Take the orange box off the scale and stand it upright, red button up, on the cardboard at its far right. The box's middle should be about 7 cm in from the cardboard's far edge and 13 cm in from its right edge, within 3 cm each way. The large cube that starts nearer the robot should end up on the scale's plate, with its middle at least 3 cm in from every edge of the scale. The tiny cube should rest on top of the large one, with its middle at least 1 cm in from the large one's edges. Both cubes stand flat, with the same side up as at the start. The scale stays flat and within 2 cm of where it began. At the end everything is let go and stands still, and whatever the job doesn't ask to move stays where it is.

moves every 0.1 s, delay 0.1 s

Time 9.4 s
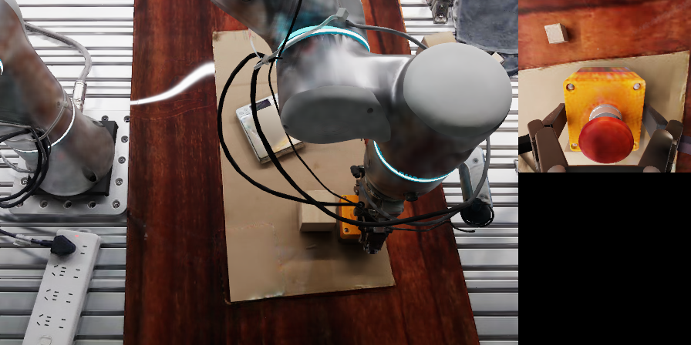C568 R545699311501600500500500600086e459527326

R498499500
R498495500
R500489500
R502484500
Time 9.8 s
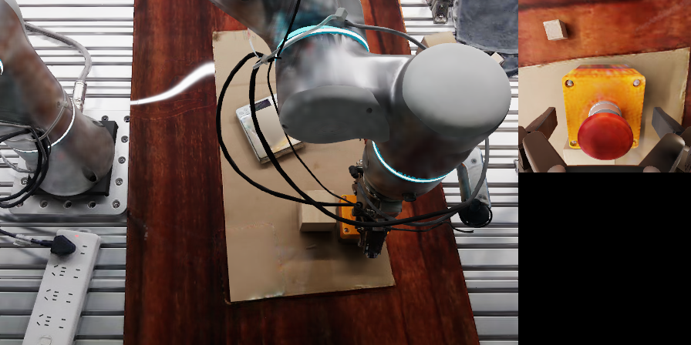C568 R544699311500600500500500600095e459526326

R503483500
R504488500
R504494500
R502497500
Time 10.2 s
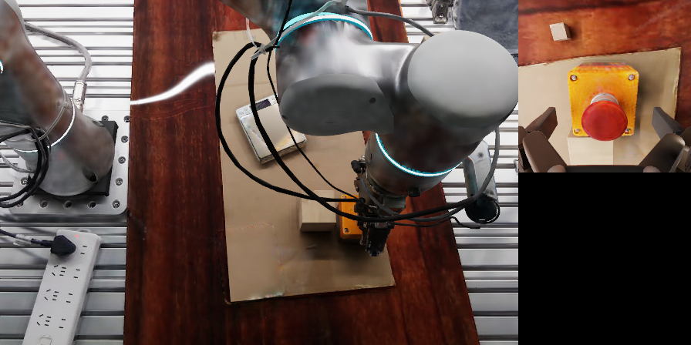C568 R544695310500600500500500600095e456525326

R501498500
R502498501
R502498501
R501498500
R501499500
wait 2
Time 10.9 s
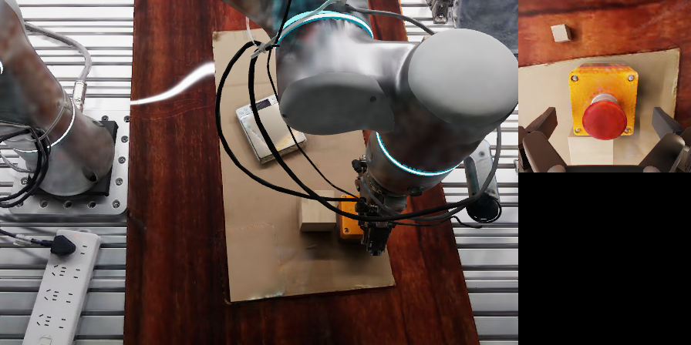C568 R544694310501600500500500600095e455524327

hold
R488499505e493496502
R466497513500499500500e478488507
R456498516e472486508
R468501510e483491505
R485502503
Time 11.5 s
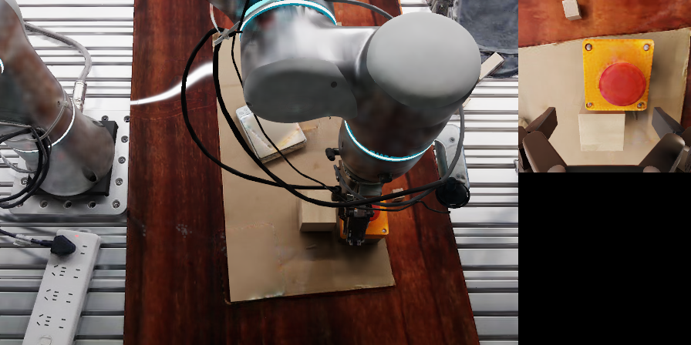C568 R535693314501600500499500600095e449521328

R497501500
hold
hold
R494501500500500500490
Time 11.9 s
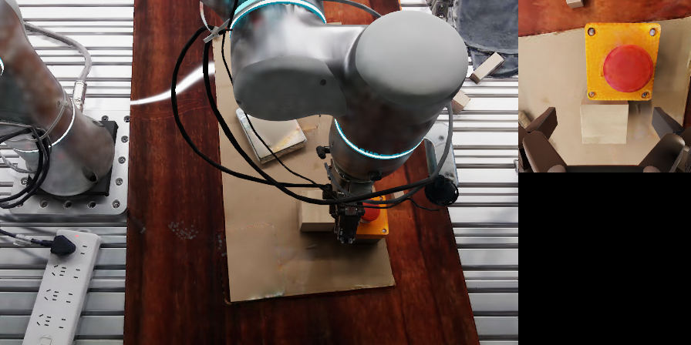C568 R533693315501600500499500600095e448520329

R490502500500499500490
R486504500500499501491
R485505500
R487505500
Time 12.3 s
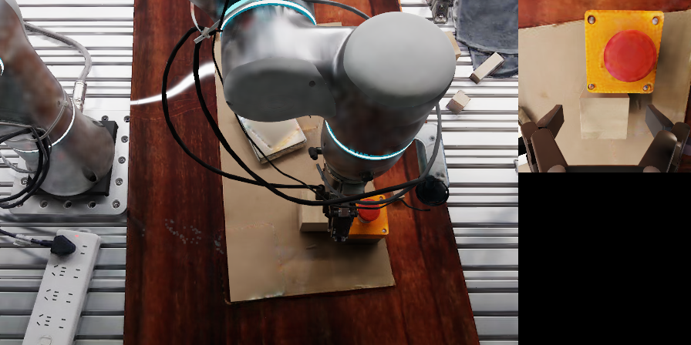C568 R530694315501600500498500600085e447520329

R487506500
R489509499
R490511499
R493514499
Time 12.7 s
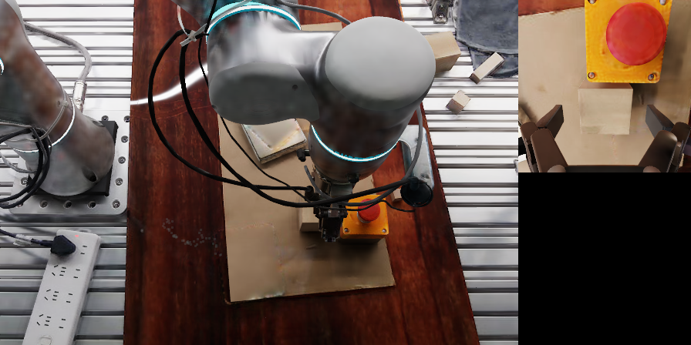C568 R527696315501600500498500600085e447520329

R494517499
R496513500
R495511500
R498509500
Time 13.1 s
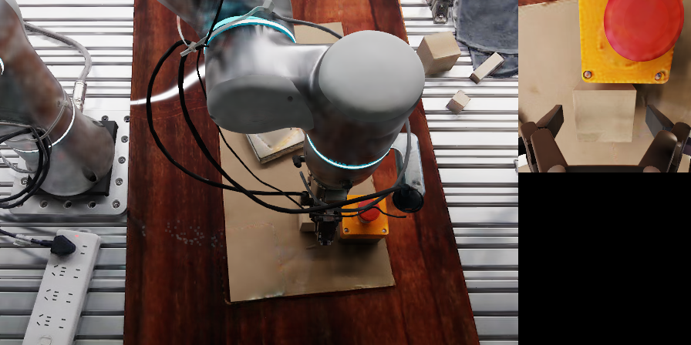C568 R526700315501600500498500600085e450521328

R497507500500500501460
R497504500500500501460
R498501499500500500460
R498500499500500500460
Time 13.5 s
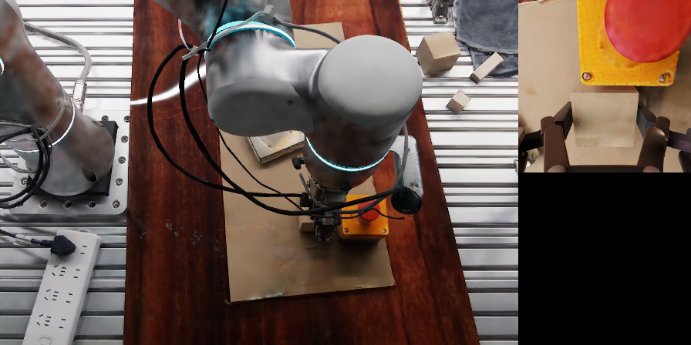C568 R526702315501600500498500600063e451522328

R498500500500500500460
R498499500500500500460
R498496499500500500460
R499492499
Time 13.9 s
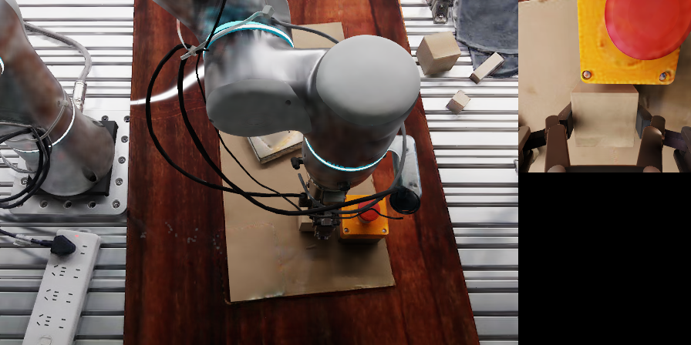C568 R526702315501600500498500600060e451522328

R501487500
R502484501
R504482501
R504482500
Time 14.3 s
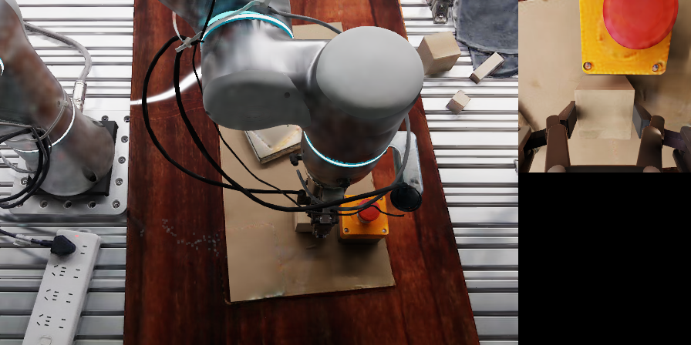C568 R525698315500600500498500600059e447520329

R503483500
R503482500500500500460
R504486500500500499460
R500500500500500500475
